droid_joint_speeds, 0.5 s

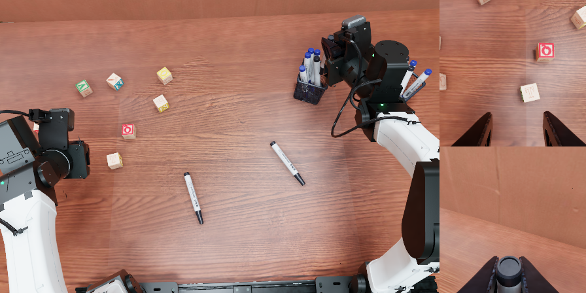R joints -1 103 60 25 -22 -8, 521 -203 205, 89 34 -29, 37 -93 3, 14. L joints 25 70 55 -43 14 21, 296 345 185, 57 -1 -82, 0 -100 1, 35. Camera 29 32 896, 35 2 -94, -3 -100 -3

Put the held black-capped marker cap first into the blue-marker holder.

[0.01, 0.30, -0.14, 0.45, 0.01, 0.01, 0.91, 0.00, 0.00, 0.00, 0.00, 0.00, 0.00, 0.64]
